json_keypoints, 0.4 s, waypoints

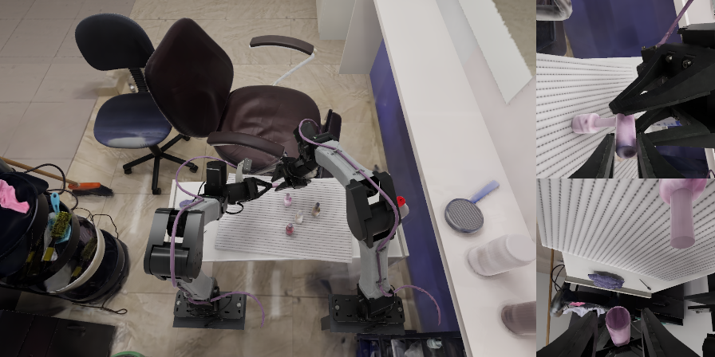R 357 39 121, -16 66 -74, -91 -38 -14, 29. L 345 69 128, 37 -85 -37, -22 -47 85, 15. Camera -82 35 974, 47 3 -88, 3 -100 -2
{"right": {"points": [376.2, -40.3, 209.6, 379.5, 47.9, 124.7, 334.9, 29.4, 117.7]}, "left": {"points": [300.0, 170.5, 172.6, 341.0, 60.3, 142.9, 348.8, 76.8, 113.1]}}

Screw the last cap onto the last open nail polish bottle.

{"right": {"points": [378.6, -55.2, 214.4, 383.5, 33.2, 129.7, 338.1, 14.1, 121.9]}, "left": {"points": [296.5, 177.0, 179.9, 338.9, 71.1, 141.1, 343.0, 80.9, 124.2]}}
